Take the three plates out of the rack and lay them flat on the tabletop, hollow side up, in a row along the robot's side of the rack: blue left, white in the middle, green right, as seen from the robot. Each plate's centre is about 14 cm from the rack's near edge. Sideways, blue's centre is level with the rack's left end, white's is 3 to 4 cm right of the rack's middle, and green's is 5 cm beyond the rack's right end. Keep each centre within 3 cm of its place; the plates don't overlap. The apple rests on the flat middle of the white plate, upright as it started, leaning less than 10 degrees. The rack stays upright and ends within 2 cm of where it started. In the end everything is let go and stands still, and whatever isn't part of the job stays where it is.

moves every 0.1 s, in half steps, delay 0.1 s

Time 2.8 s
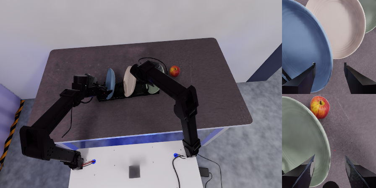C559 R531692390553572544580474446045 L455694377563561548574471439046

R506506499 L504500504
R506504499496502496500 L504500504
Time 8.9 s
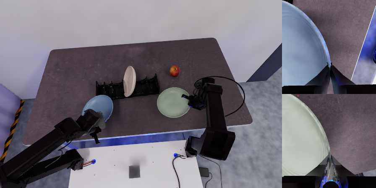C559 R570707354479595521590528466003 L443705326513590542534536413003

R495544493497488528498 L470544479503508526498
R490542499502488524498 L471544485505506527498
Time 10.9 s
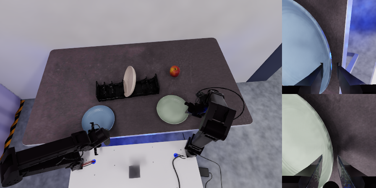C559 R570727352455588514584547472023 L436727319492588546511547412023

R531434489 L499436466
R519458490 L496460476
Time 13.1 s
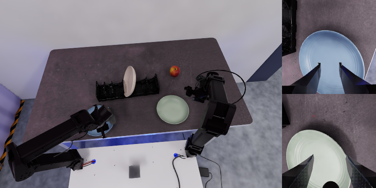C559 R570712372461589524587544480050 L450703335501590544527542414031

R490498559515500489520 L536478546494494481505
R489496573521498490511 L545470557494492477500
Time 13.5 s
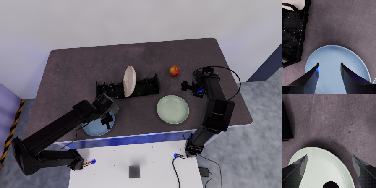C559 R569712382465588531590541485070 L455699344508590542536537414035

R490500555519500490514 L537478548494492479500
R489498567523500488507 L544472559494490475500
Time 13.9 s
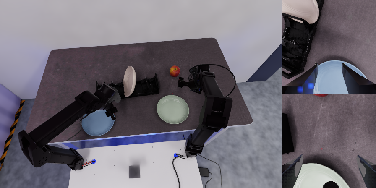C559 R567712391470587539592537490084 L461695352516590541545530416040

R493498554523500488507 L539480550494488475500
R491500553523498488500 L539480550494488475500
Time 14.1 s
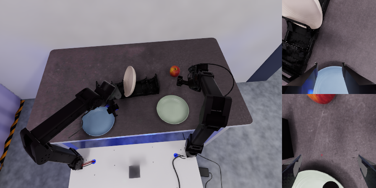C559 R566712395472585544594534492088 L464693356519589540550526417040

R493502552525498486500 L539482548493486469500
R492502556530498485500 L543480553491484465500
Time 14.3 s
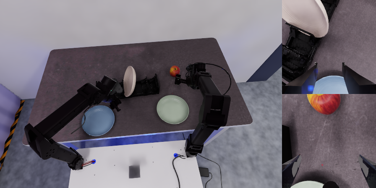C559 R565712399475583550595531496090 L467691361524588540556521420040

R492502556534498483500 L543482553492482461500
R495500552536498481500 L542484546492482459500
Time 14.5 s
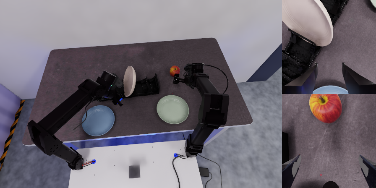C559 R565712404478580556596527499090 L471689366531586539562513423040

R495498548536496481500 L536488540494482459500
R496496544536496481500 L534490538494482459500
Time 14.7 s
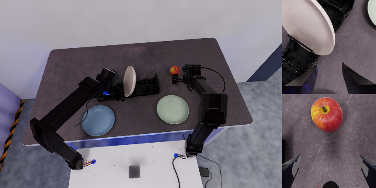C559 R564713408482575564598521503090 L474688370539583540568503427040

R496496538536496481500 L531494533492482461500
R496496536536496481500 L527500529492480461500
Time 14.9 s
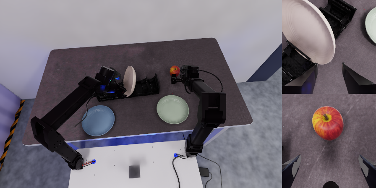C559 R564714411485569571599515506090 L476687373546579541573493432040

R496494536538496482500 L526502525492480461500
R494494536538496482500 L525500527494480459500
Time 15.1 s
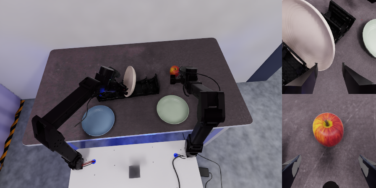C559 R563714413488562577599508509090 L478687376552574542576483438040

R495494532525498488500 L524498522497488472500
R497496526515500495500 L520500518500496484500
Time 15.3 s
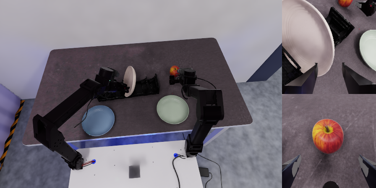C559 R563715416490556582599502511090 L480688378556570544578473443040

R498498520508500499500 L517506514501500492500
R496496518506500499500 L515510512
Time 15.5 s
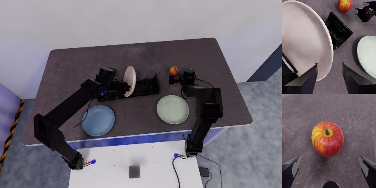C559 R563715418490554584599501511090 L482688379558567545578470445040

R496496518 L515510512
R496498518 L515510512
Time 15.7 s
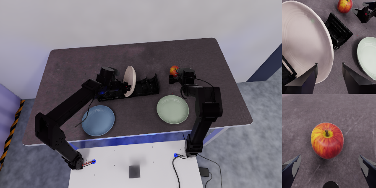C559 R563716419490553584599500511090 L483689380559567545578469445040

R496498516 L513506511502500496500
R497494512 L509502507
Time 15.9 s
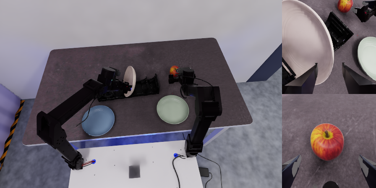C559 R563716420490554584599500511090 L483690380559567545578469445040

R497492508 L506502505
R497494506 L504504502
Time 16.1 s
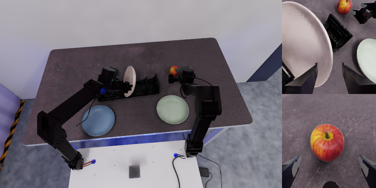C559 R563716421490553584599500511090 L484689381559566546578468445040

R497494506 L504504502
R500496504 L504504502
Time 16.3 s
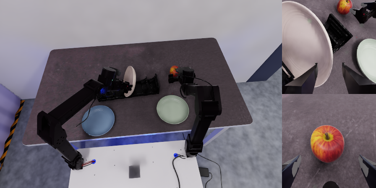C559 R562716421490553584599500511090 L484690381559566546577468445040

L502504502
hold
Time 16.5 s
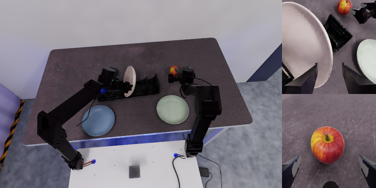C559 R562715421490552585599500511090 L484690381560566546577468445040

hold
hold
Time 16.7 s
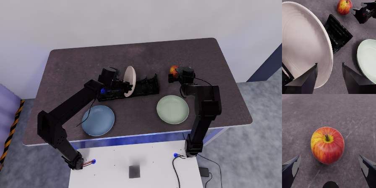C559 R562715421490552585599500511090 L484690381560566546577468445040

R494512518 L506504503
R490524537 L511508507500502498500
R487532553 L519512512500504498489
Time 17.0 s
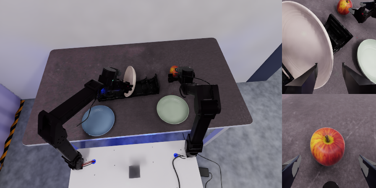C559 R562717424490552585599499512090 L485691382560566546577468445040

R490534561 L525512515500504496489
R493522546 L521506512502504496494
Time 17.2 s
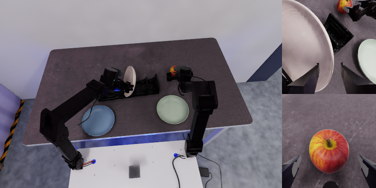C559 R561721429490552585599499512090 L486693383560566545577468445033

R497516532 L517502510502502496494
R497514532 L515500510502502496495
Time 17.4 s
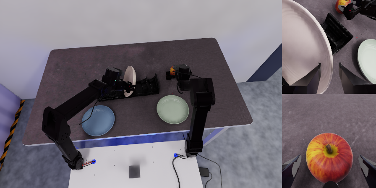C559 R560723433490552585599499512090 L488694384561565545576467444028

R498512520500500502460 L512498505500502496473
R497506506500500502460 L506496503500500498475
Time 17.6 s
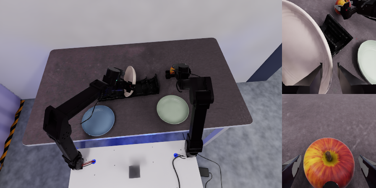C559 R560724436490552585599499512083 L489695384562565544575467443018

R498500500500500500460 L504494502500500498489
R500498500502500500460 L500494504
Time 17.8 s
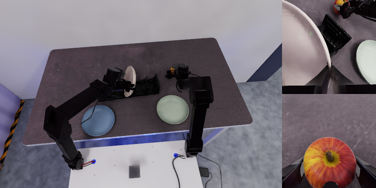C559 R560725436490552585599500512069 L490695384563564544575466443003

R500500500500500500460 L500494502
R500500500500500500460 L500496504
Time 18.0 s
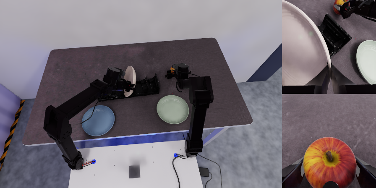C559 R560725436490552585599500512068 L490695384563564544575466443003

R500486498 L502484504
R500472496 L504472502
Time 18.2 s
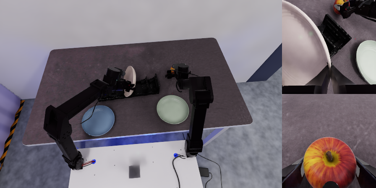C559 R560724436490552585599500512068 L490694384563565544575466443003

R497442488 L510454501
R496420481 L514446499
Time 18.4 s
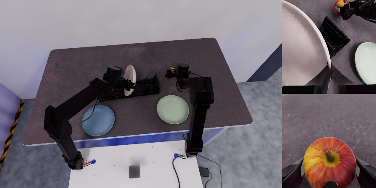C559 R560721436490552585599500512068 L490691385563564544575466443003

R489418467 L523438488
R485430452 L526436479
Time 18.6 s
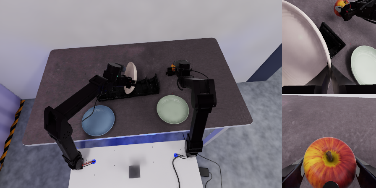C559 R559712434490551586599499512068 L492685385563564544575466443003

R484454454 L525450474
R487474465 L517464474
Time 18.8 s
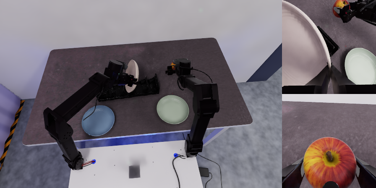C559 R557705430490550586599499512068 L495679383563564544574466442003

R496494481 L506484484
R499502492 L501490494
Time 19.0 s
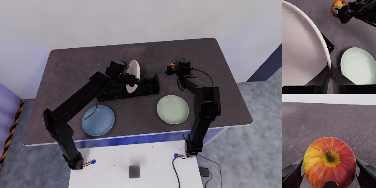C559 R556703427490551586599499512068 L497677381563565543575466443003

R502504496 L496490500
R500502496 L498490500
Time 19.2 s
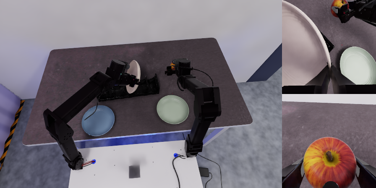C559 R556703427490551585599499512068 L497677380562565543575466443003

R500502496 L498490500
L498488500
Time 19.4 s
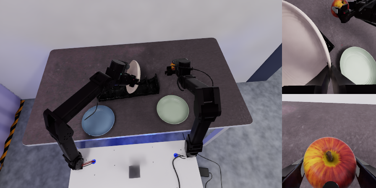C559 R556703427490551585599499512068 L497677380562565543575466443003

L498490500
L500494500
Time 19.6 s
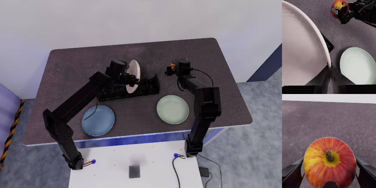C559 R556703426490552585599499512068 L497676380562565544575466443003

hold
hold
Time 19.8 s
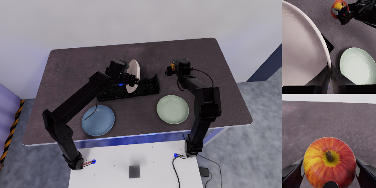C559 R556703426490552585599499512068 L497676380563564544575466443003

hold
R496498483 L505498474502504504498
R491498469 L507496450503506508497
R486496460502498500490 L509506431508516519497
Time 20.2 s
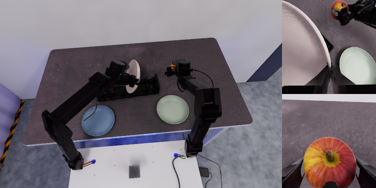C559 R556703424490552585599499512068 L497675378562565544575468442003

R486494458502496500490 L505518428509522529498
R486492458502492500490 L499530430511524533497
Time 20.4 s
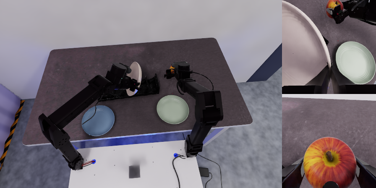C559 R554704419490553584599499512068 L499675371561567543573474437003

R484492458502490500490 L497536433513526535497
R482494458502488500490 L494540439513526535497
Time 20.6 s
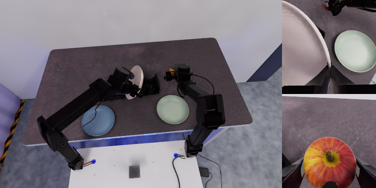C559 R553703415488552584599500514068 L499677364557572540569484430003

R480496458502486500490 L494544441513526535498
R478494458502486500490 L492548443513524535497
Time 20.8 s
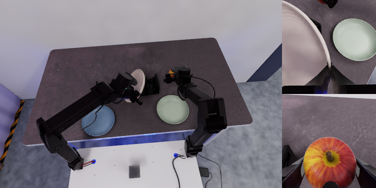C559 R552703411485552584599500517068 L499680358553576538564494423003

R476494457502486500490 L489550445513526533497
R476496457502486500490 L487552450513526533498
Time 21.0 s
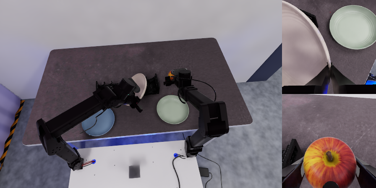C559 R550702406482552584598500521068 L498684352548580537557504418003

R476500457500486500490 L487554452513524533498
R474500457500486500490 L486556456513524535498
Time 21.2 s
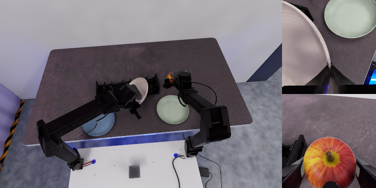C559 R548702402479551583597500525068 L497689347543583536549513414003

R474498457500486500490 L484556458513524535498
R472498457500486500490 L482558462513524533498
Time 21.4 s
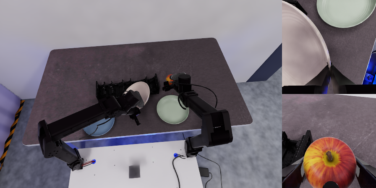C559 R546702398475551582596500528068 L497694342537586536539521411003

R470500459500486498490 L480560464513526533497
R468500461500484498490 L479558470515526534497
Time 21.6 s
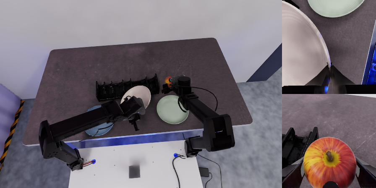C559 R543702394472551581595500532068 L495700338530588537529528408003

R470500461500486500490 L480556474515524534497
R468500461500486500490 L480556478515524534497
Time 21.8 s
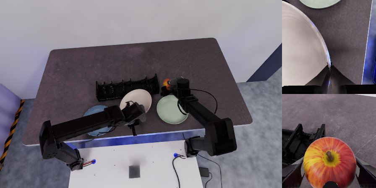C559 R540702390469551580593500536068 L493705335525589538517535408003

R466502462500486500490 L480560482513524533497
R465502464500486500490 L477564486513524533497
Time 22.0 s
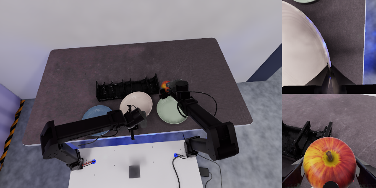C559 R537702386465551579592500540068 L492709332519590540505540408003

R465502464500486500490 L475566489515524534497
R465502466500488500490 L479570494511520529498
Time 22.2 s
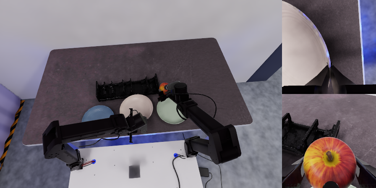C559 R534702383462551577590500544068 L490715331513590542494543410003

R465502466500488500490 L484570498508514523497
R463500468500488500490 L490556501505508513498
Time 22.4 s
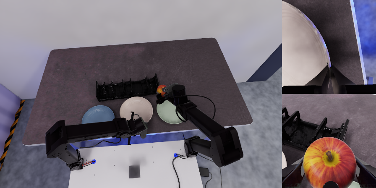C559 R530702379458551575587500549068 L488722330508589544484545412003

R463500470500488500490 L494540501504502504498
R463502472500490500490 L496524502
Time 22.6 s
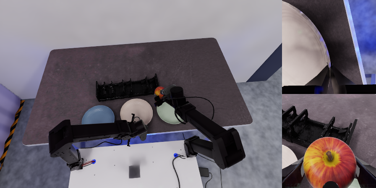C559 R526702376455551573585500553068 L488726330507589545480545413003

R463504472500490500490 L494518501
R460502474500490500490 L494514501500498504521
